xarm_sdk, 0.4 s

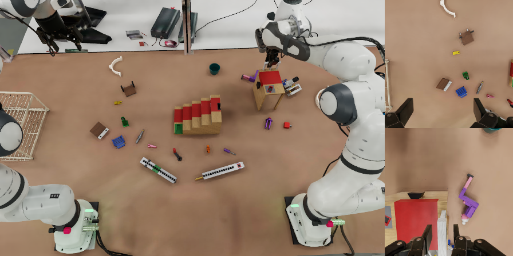R 691 -405 220, 0 0 -100, 100 7 0, 35. L 571 469 462, -3 -5 -100, -1 -100 5, 88. Camera -157 -10 1206, 44 0 -90, -2 -100 -1
right.set_servo_cartesian([691.2, -405.0, 220.0, 179.8, -0.2, 94.2])
right.set_gripper_position(338)
left.set_servo_cartesian([570.6, 468.9, 462.3, 177.1, 1.9, -0.7])
left.set_gripper_position(849)

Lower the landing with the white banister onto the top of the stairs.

right.set_servo_cartesian([690.2, -405.3, 219.1, 180.0, -0.2, 94.1])
right.set_gripper_position(301)
